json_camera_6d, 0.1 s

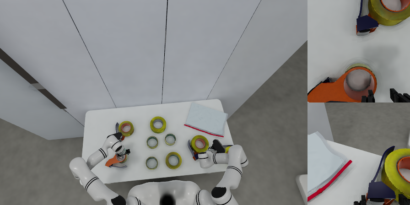R 488 358 1316, 58 6 81, 49 78 -40, 59. L -208 374 1261, 2 44 90, 94 -31 13, 30. Camera 1397, -2 -45 -90
{"right": {"position": [0.488, 0.358, 1.316], "rotation": [0.657, -0.628, -0.416, 0.486, 0.775, -0.403], "gripper": 0.059}, "left": {"position": [-0.208, 0.374, 1.261], "rotation": [-0.332, -0.844, 0.421, 0.943, -0.306, 0.130], "gripper": 0.030}}

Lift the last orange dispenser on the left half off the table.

{"right": {"position": [0.473, 0.355, 1.293], "rotation": [0.660, -0.632, -0.406, 0.493, 0.772, -0.401], "gripper": 0.059}, "left": {"position": [-0.212, 0.383, 1.291], "rotation": [-0.338, -0.841, 0.423, 0.941, -0.310, 0.135], "gripper": 0.030}}
